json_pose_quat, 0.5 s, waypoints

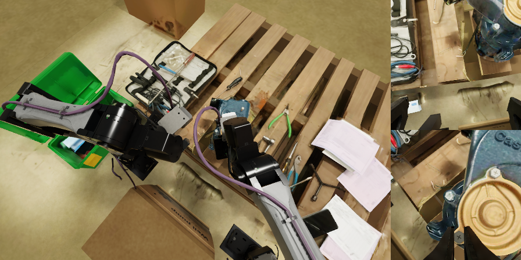R 243 26 206, 36 42 -83, 76 -65 1, 8. L 152 155 261, 56 -7 -82, -17 -99 -3, 89. Camera 56 5 768, 26 20 -95, 61 -79 0
{"right": {"position": [0.243, 0.026, 0.206], "rotation": [0.119, -0.868, -0.403, -0.263], "gripper": 0.008}, "left": {"position": [0.152, 0.155, 0.261], "rotation": [0.013, 0.951, -0.085, 0.298], "gripper": 0.089}}

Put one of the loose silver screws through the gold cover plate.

{"right": {"position": [0.243, 0.026, 0.204], "rotation": [0.131, -0.861, -0.399, -0.288], "gripper": 0.023}, "left": {"rotation": [0.013, 0.951, -0.085, 0.297], "gripper": 0.090}}
